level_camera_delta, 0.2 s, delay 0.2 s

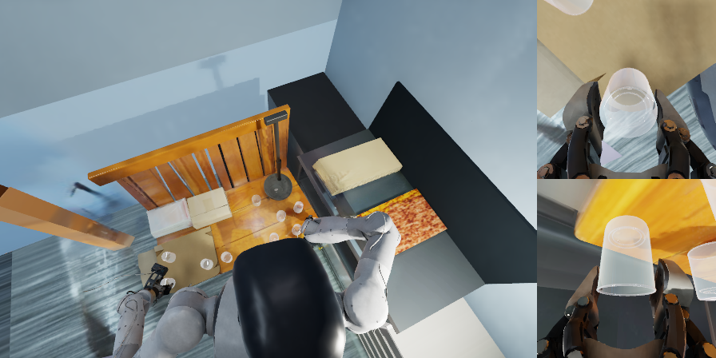R 247 1305 343, 20 90 38, -88 0 47, 53. L -517 1288 31, 13 91 40, 95 0 -31, 51. Camera 1359, -1 91 42, 100 1 0

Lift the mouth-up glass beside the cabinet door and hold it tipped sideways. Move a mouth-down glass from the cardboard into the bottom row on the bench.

R499500500500500500459 L498491501500500500460
